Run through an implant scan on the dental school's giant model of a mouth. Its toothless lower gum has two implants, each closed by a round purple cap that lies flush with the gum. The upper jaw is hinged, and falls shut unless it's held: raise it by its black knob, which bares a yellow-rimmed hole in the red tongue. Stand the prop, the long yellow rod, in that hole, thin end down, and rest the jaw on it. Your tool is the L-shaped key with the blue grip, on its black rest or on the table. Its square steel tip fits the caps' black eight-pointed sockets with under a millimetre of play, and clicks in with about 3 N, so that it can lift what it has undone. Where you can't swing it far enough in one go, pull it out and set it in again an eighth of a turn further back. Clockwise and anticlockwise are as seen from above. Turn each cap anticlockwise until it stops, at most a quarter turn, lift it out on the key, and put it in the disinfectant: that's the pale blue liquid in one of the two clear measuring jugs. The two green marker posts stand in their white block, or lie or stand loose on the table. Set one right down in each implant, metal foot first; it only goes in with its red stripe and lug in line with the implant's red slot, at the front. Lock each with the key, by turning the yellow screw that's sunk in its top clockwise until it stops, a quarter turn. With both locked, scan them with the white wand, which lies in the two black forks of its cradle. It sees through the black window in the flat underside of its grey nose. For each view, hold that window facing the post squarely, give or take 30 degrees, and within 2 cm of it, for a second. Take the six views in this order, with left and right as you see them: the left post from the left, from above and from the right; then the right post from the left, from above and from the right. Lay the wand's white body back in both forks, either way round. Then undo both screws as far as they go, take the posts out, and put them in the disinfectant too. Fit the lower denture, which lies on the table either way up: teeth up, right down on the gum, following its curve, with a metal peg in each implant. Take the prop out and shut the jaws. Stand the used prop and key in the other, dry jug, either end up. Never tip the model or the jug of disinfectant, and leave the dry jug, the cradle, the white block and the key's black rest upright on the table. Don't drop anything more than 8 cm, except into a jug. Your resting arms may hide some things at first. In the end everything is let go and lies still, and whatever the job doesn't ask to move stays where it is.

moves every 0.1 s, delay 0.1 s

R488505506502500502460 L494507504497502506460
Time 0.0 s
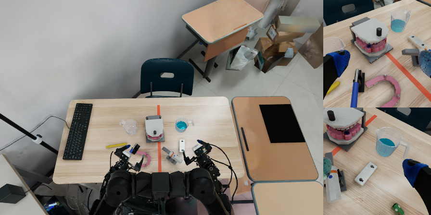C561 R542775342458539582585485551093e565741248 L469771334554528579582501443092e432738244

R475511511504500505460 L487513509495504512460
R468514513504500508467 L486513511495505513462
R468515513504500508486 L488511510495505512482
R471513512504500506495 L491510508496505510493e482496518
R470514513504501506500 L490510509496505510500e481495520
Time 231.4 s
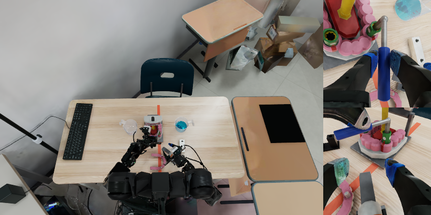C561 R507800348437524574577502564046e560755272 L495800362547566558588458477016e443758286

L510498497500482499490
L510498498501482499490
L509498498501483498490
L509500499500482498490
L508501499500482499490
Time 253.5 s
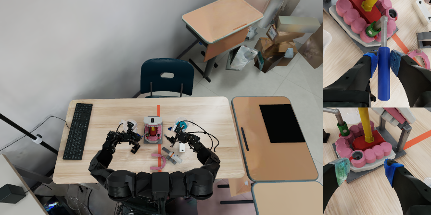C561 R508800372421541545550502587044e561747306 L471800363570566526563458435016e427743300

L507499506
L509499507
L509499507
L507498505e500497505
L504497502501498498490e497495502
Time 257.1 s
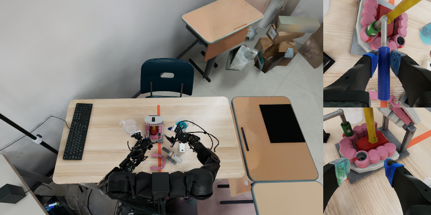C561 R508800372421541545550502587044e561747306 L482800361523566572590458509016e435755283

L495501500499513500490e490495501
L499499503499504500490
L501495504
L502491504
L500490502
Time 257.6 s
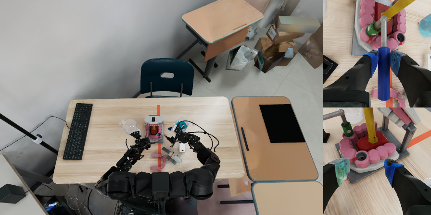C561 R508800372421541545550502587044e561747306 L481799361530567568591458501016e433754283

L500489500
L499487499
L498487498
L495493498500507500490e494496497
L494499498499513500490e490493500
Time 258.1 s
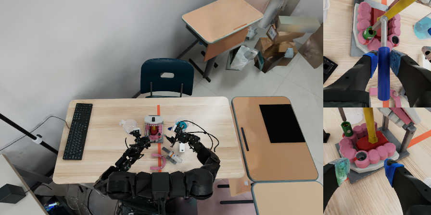C561 R508800372421541545550502587044e561747306 L481794361534565568590457496016e431752283

L490502500499515501490
L489502501499517502490
L489498505501518501490
L489498505501517501490
L489499505500517501490
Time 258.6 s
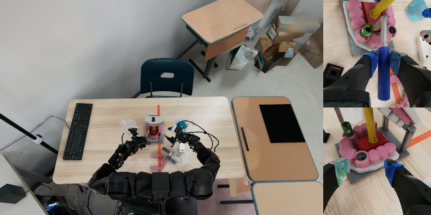C561 R508800372421541545550502587044e561747306 L478795360552566555586457471016e426748286

L490499505500518501490
L490499506500518501490
L491499507500517501490
L491498508501517501490
L491498508501517501490
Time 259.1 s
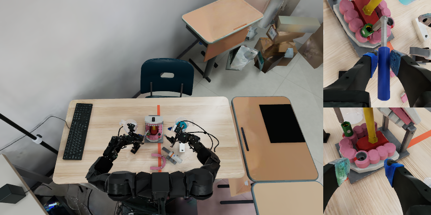C561 R508800372421541545550502587044e561747306 L475795362565566538574457449016e425745292

L495498505500511501490
L495498506500509502490
L497498504500513501490
L498500504501505500490
L499502503501494500490
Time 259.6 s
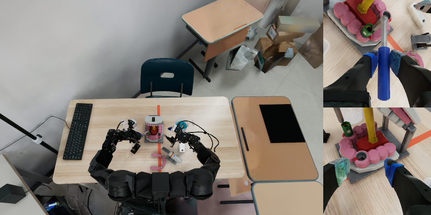C561 R508800372421541545550502587044e561747306 L472795364571566526563458435016e426744299

L500503498500495500490
L498503495
L497500499
L497499500
L497500499
L497500499
L498500500
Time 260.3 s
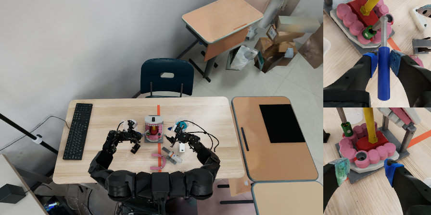C561 R508800372421541545550502587044e561747306 L473795364570566529566458438016e426744299

hold
hold
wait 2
L499500500
L499501499
L499504500
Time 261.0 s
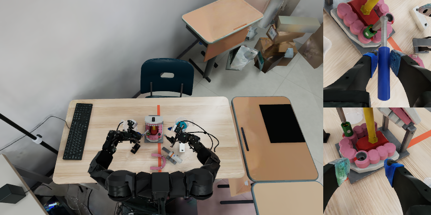C561 R508800372421541545550502587044e561747306 L473796364570566528566458438016e426744299

L499507500
L500508500
L503507500
L500508498
L498508497
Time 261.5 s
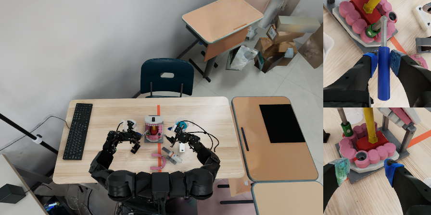C561 R508800372421541545550502587044e561747306 L472798364570566529566458437016e427744299

L499506498e497495504
L499506498e498495505
L498506500
L498504500
L498504499
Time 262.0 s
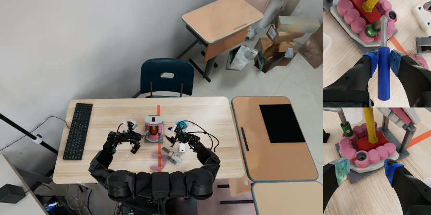C561 R508800372421541545550502587044e561747306 L472799364571564529565457437016e427744300

L498504498
L498504498
L499504498
L499504499
L498503499
L498502499
hold
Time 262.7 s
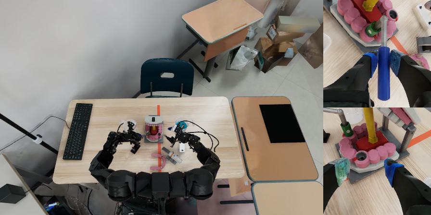C561 R508800372421541545550502587044e561747306 L473800364570565529565457437016e427744299

hold
L502498500500494501490
L505496499500488500490
L506497496500483499490
L507498495501482498490
L508498495501482498490
L508498496501482499490
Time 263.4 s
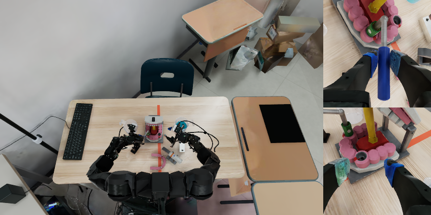C561 R508800372421541545550502587044e561747306 L475800362559566545580458457016e425746292

L508498496500482499490
L508498497500482498490
L509498498501482498490
L509498498501481498490
L508498498501481498490
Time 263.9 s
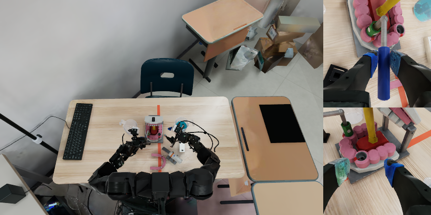C561 R508800372421541545550502587044e561747306 L478800361542567562590459483016e428750286

L508498499501481498490
L509498499500481498490
L508498500500481498490
L507499500500482498490e529516487
L506500501500483499490e531515487
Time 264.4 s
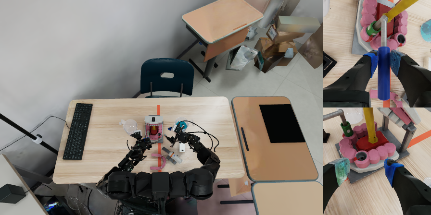C561 R508800372421541545550502587044e561747306 L482800361521566572591459511016e435755282

L503500500500495498490
L501499499500507497490
L499497501500507498490
L500495502
L501493503e507503495
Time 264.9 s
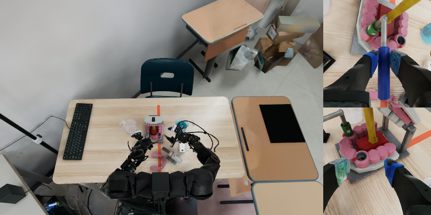C561 R508800372421541545550502587044e561747306 L482800361522567571591459511016e439757280

L501492503e508504494
L501489502502498497490
L500487502502498498490
L500485502502498498490
L500485502
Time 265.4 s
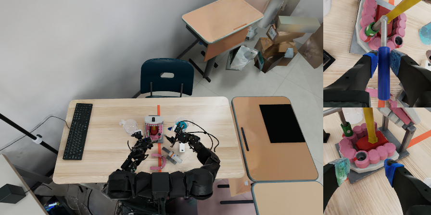C561 R508800372421541545550502587044e561747306 L482797361521568570590459512016e440758279

L500488503e504502495
L500493503e505502495
L502496502
L503496501
L503496502
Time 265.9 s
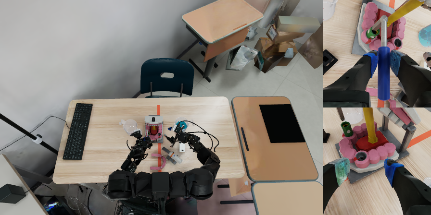C561 R508800372421541545550502587044e561747306 L481795361520568571591460513016e441758278

L503496502
L502497501
L501498501
hold
hold
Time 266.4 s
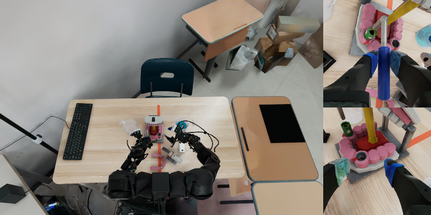C561 R508800372421541545550502587044e561747306 L481794361521566572590458512016e441758277

hold
R485502498500505500500 L494499494504501505490
R471504496499510500500 L488498487508501510490
R472502492499505502500 L490500488505501508490
R470501492499505502500 L492502487503501506490e502499481
R470504496499511499500 L488500489506500509490e504499478
R460503491498510501500 L488501486506500508490
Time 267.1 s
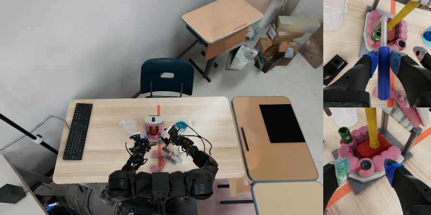C561 R500802372430543556562500578044e558750303 L477792358514560579595469507016e440757272

R461503489498508501500 L489502485507501509490
R472503494499508500500 L488501487507501510490
R475503493499506500500 L490504488505501509490e505497480
R485502495 L489504489506501509490e508497479
R493501497 L488506490505499508490
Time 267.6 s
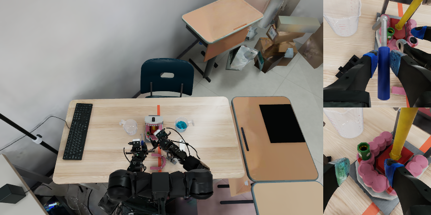C561 R485803368438544565573502569044e550755299 L472791352506550587599484502016e440755263

R498500499 L489508490504499508490
L492506493503500506490
L493505493503500506490
L493504494503500506490e508498489
L492505493503501506490e509498488
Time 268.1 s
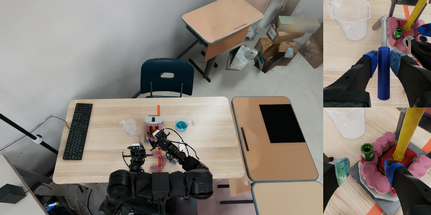C561 R485804368438544565573501569044e549755299 L468793349501543590600495501016e441754258

L492505493503500505490
L493504495502499505490
L497503497
L499501499
L499501499
